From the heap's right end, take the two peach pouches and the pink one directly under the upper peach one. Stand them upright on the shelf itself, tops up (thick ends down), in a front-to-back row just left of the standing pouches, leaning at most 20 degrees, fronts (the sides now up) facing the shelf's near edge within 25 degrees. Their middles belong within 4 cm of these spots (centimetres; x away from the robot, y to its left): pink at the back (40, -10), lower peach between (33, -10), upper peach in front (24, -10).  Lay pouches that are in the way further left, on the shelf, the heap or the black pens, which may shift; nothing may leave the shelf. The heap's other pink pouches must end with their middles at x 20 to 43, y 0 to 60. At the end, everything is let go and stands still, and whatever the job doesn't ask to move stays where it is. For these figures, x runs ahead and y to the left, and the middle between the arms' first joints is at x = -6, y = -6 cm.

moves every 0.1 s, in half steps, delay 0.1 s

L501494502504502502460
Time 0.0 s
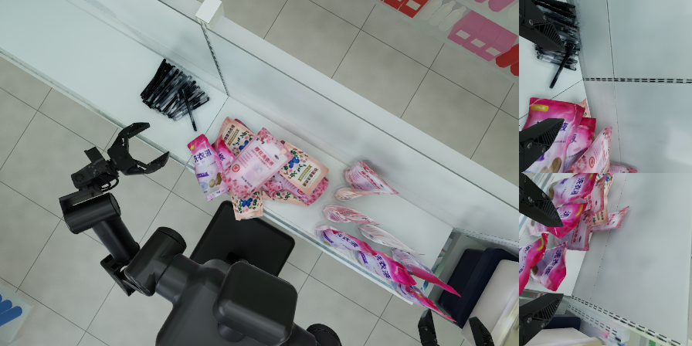C586 R617684187515557581599497484103e569692090 L430719300577527557560500420104e405739193

L503488503505502503460
L506478510514506507460
L512468516519510510462
L520464523525512513477e476492521
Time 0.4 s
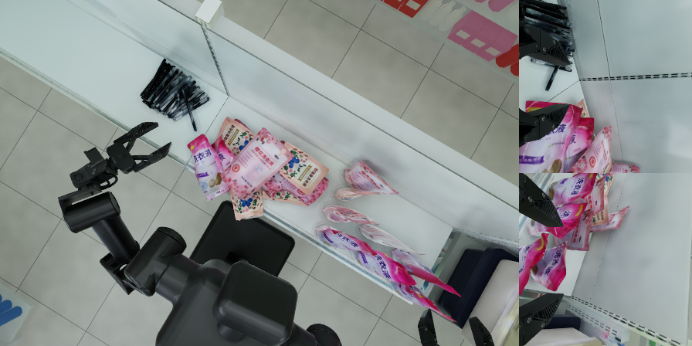C586 R617684187515557581599497484103e569692090 L431716301578526557557508418062e404739194

L525460529529514515487e471490525
L526464530529514515495
L526464533529514515500
L528462534528514513500
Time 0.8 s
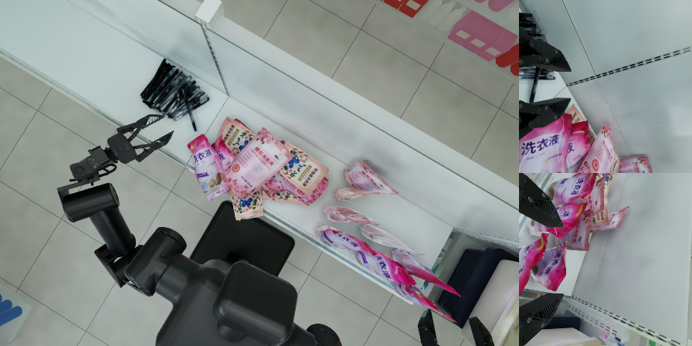C586 R617684187515557581599497484103e569692090 L436708307581523554547530417045e400738200

L528462534529514515500
L529464536529514515500
L530464535529514515500
L526470530525512510500e483490544
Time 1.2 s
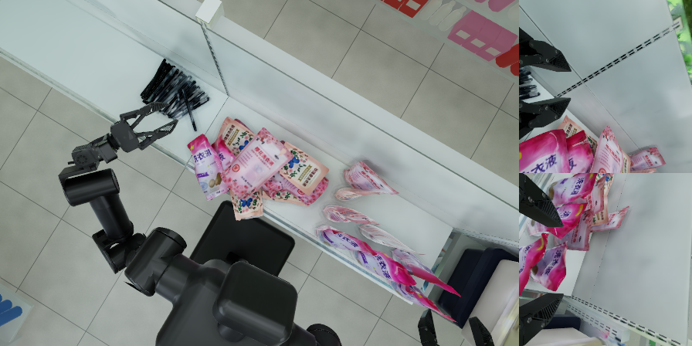C586 R617684187515557581599497484103e569692090 L441701313584521551535551422045e397737210

L521474524521510508500
L510488515510504505500
L504496507
hold
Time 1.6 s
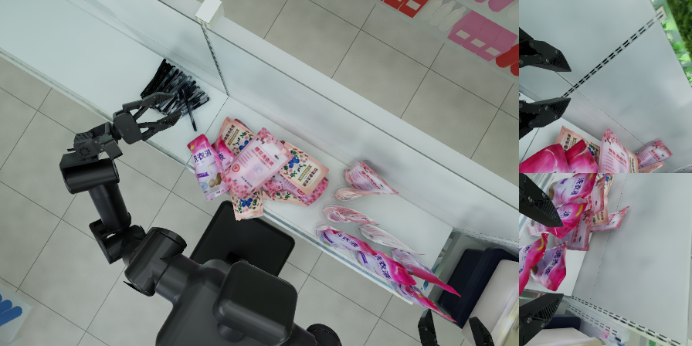C586 R617684187515557581599497484103e569692090 L445697317585519549528562426045e395736216

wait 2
L495500507503498503500e493496501
L480498523508492512500e477482501
L465496542516486524500e454462503
L452488558526484536500e434442507
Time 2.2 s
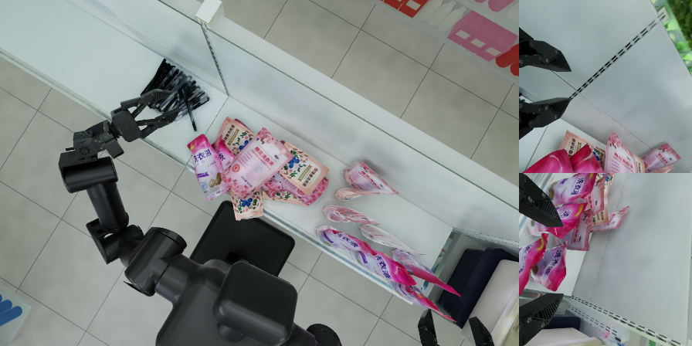C586 R617684187515557581599497484103e569692090 L442696321582521553528567431045e392733217

L455478567535486546500e421420513
L471466570543492552500e416402523
L502460565549504556500e421386535
L542464554550518557500e432374550
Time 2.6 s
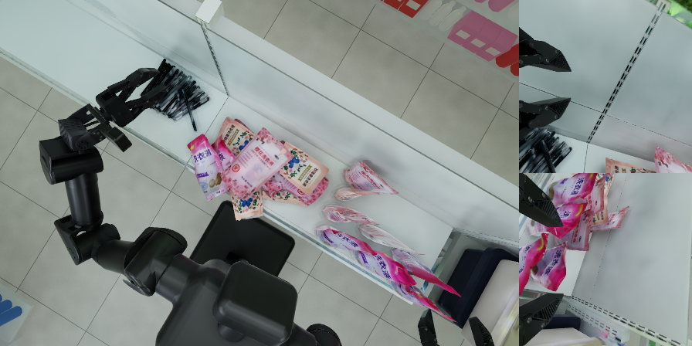C586 R617684187515557581599497484103e569692090 L435689334569526567508590456045e378717221

L587478535549532558500e449368566
L630502508545548554500e468370582
L657534476537562548500e493378594
L665570445523572541500e513394603
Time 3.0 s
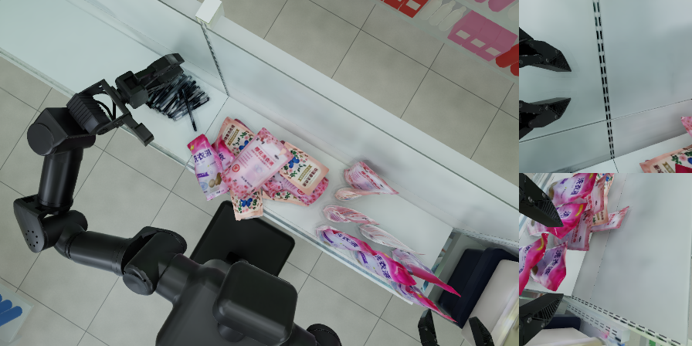C586 R617684187515557581599497484103e569692090 L455684339576528559467594496045e369693234

L660594415512576535500e533414607
L640608395503576527500e547434602
L614610381493572519500e556456594
L584604381486562518500e557474580
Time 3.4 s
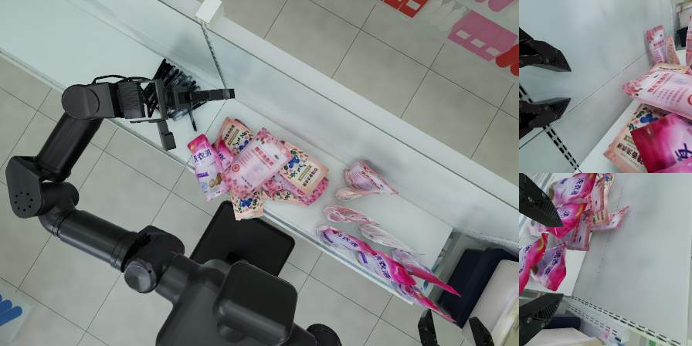C586 R617684187515557581599497484103e569692090 L485701321589542517455585527045e375677253

L558584393485550513500e553488566
L536562417485538508500e542496548
L519538452491522505500e528500529
L508518482497508503500e512500514
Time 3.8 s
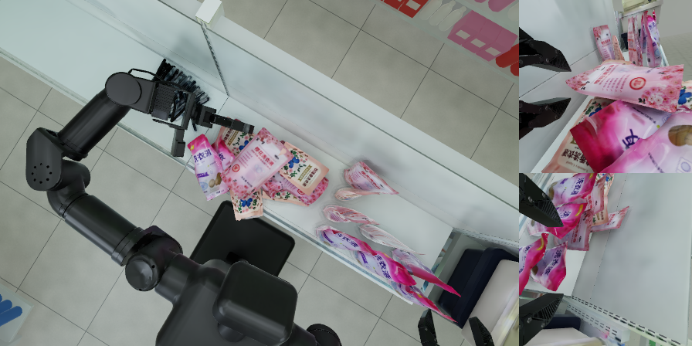C586 R617684187515557581599497484103e569692090 L495715302586548484459585534045e384674265

L502504496
hold
hold
hold
